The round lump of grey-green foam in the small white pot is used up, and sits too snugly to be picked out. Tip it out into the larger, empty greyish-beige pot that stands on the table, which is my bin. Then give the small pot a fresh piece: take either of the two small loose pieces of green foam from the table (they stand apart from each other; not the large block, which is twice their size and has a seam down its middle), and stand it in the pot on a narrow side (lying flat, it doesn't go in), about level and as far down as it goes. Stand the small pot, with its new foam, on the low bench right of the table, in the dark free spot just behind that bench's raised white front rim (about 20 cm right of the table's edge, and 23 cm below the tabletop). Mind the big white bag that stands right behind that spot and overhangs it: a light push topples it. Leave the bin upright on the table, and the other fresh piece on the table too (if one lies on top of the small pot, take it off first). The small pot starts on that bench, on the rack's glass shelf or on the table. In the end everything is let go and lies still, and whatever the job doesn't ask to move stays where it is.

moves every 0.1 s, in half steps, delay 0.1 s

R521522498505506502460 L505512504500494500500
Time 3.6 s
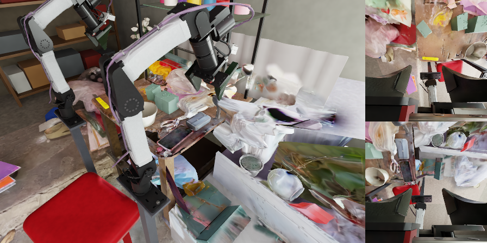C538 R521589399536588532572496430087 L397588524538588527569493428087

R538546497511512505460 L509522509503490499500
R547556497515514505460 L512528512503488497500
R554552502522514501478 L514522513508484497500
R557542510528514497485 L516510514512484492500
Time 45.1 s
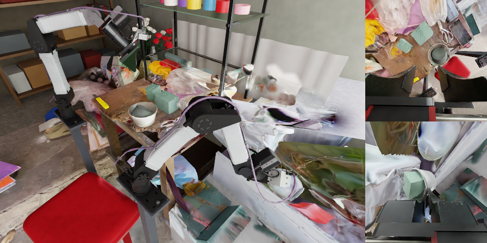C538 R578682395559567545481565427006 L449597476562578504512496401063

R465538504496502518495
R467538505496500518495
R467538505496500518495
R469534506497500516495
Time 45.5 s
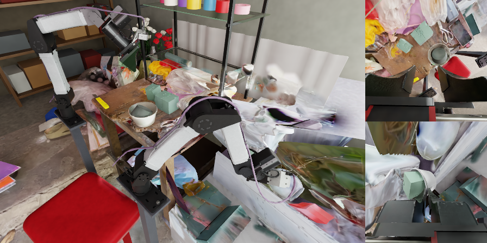C538 R577684396557569544479564426006 L449597476562578504512496401063

R477522503499502513495
R487510499499502506495
R495504498
R496502498
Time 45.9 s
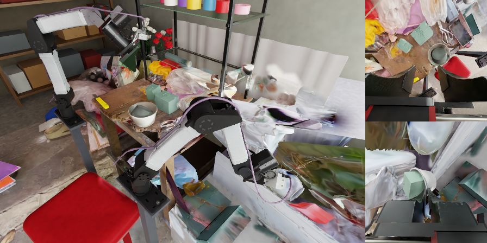C538 R574686396554572543476562426006 L449597476562578504512496401063

R496502498
R496502498
R496502498
R496502498
R496502498
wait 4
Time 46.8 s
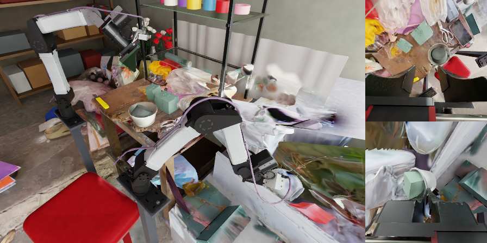C538 R574687396553573543475562426006 L449597476562578504512496401063

hold
R515510511503500499495
R528522521
R544528533506500496495
R563518546507500490495
R564510548505500489495
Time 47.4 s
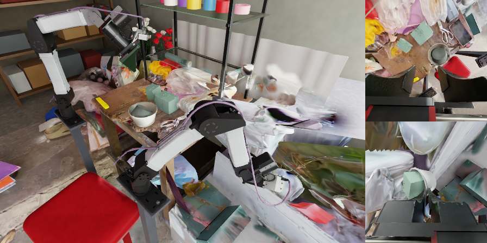C538 R577692399552573545474563427006 L449597476562578504512496401063

R557510545505500489495
R548508535504500491495
R541506527504502491495
R534506522503502493495
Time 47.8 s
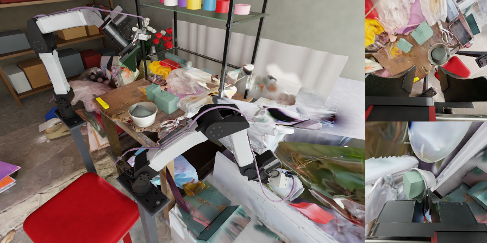C538 R584693404555569547477566429006 L449597476562578504512496401063

R530506520503500493495
R525508518501500494495
R521508516501500494495
R514514513
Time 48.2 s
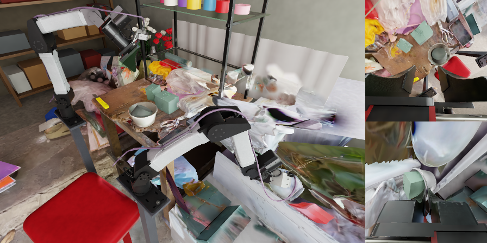C538 R586694406556568548477568430006 L449597476562578504512496401063

R513520510
R508530512500498496495
R503538512501498494495
R498538519501498492495
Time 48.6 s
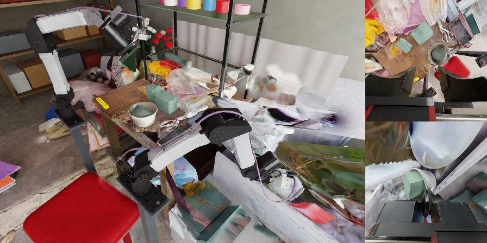C538 R587698407557566548478569431006 L449597476562578504512496401063

R497538523503498488495
R492534527506498487495
R490530526507498484495
R492522523509500484495
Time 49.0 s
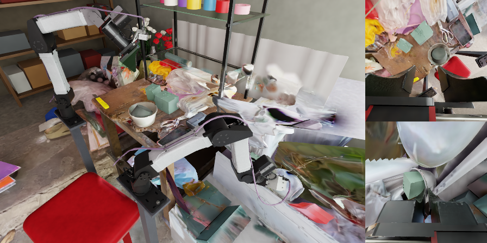C538 R585704410560562550481572433006 L449597476562578504512496401063

R496518520509500484495
R500514515508500486495
R501512512508498488495
R504506511507498490495
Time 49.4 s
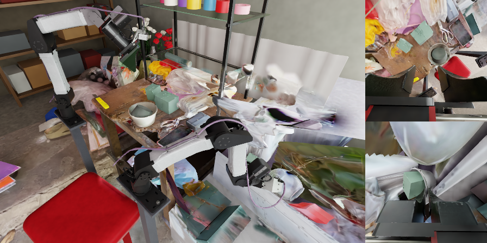C538 R585707411563558552484575435006 L449597476562578504512496401063

R502504510506498492495
R499504508502498495514
R499504508502498496512
R497506507502498496510
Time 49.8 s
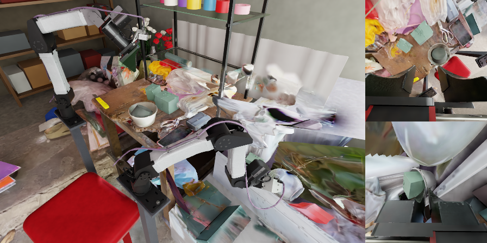C538 R585707412564556552486576437017 L449597476562579504512496401063

R497506507
R498506505
R496504505
R496500505
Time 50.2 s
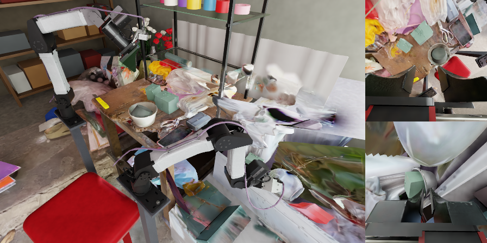C538 R586707412566554553487577437017 L449597476562579504512496401063

R495496502
R493488490
R492480479
R475462458
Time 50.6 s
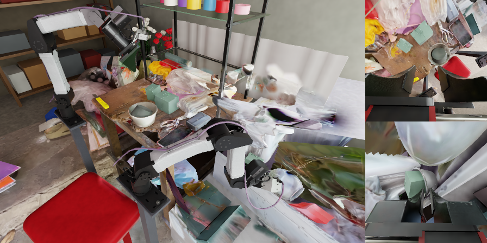C538 R585707413566553553488577437017 L449597476562579504512496401063

R457444439
R456416426
R478386422
R505356445500498489500
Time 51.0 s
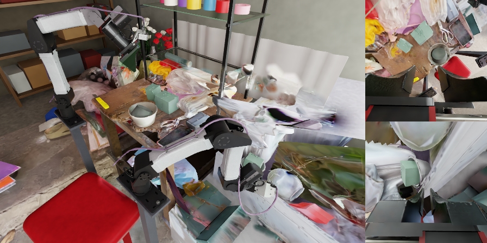C538 R573703403561560552481575437017 L449597476562579504512496401063

R518344464500496485500
R519382482499494487500
R510428487500494491500
R501466487
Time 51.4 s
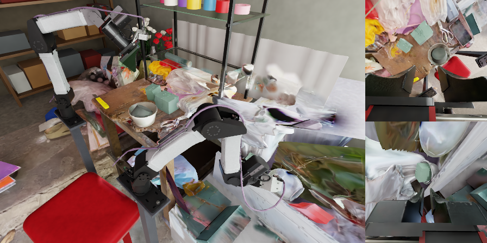C538 R576687401564555554487577437017 L449597476562579504512496401063

R499476487
R504474486
R508470486
R510470487
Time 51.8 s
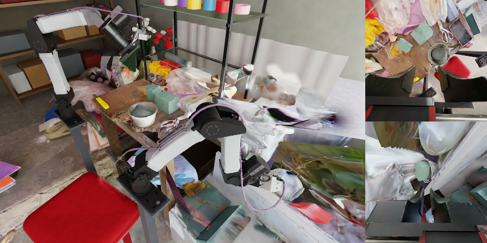C538 R574688400563557554486576437017 L449597476562579504512496401063

R511470494
R509476500
R504490502
hold
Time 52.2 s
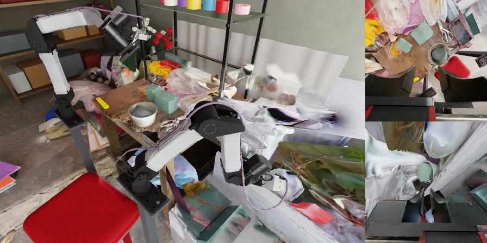C538 R576684399564554554488577437017 L449597476562579504512496401063

hold
hold
hold
hold
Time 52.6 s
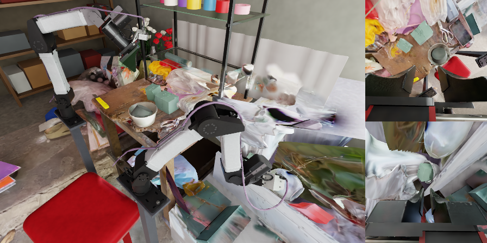C538 R576684399564554554488577437017 L449597476562579504512496401063

hold
hold
hold
hold
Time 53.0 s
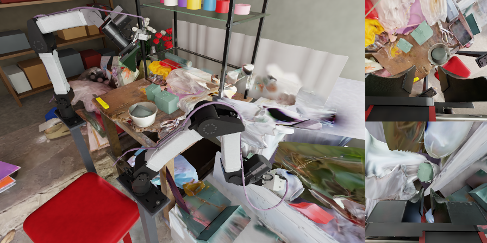C538 R576684399564554554488577437017 L449597476562579504512496401063

hold
hold
hold
hold
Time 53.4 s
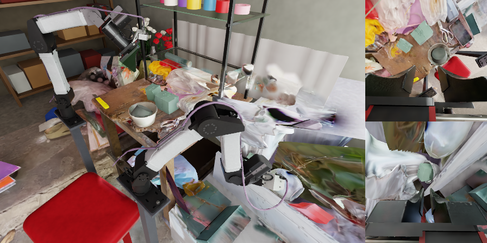C538 R576684399564554554488577437017 L449597476562579504512496401063

done
